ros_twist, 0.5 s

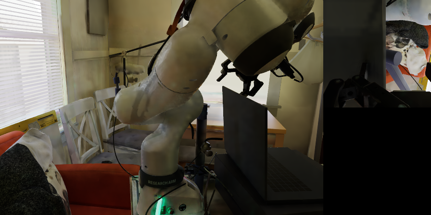R 240 105 355, -71 -1 -70, -70 8 71, 88. Camera -92 -683 493, 14 96 -23, 99 -14 0

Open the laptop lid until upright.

twist: {linear: {x: -0.013, y: 0.001, z: 0.000}, angular: {x: 0.00, y: -0.01, z: 0.01}}
gripper: {position: 0.088}
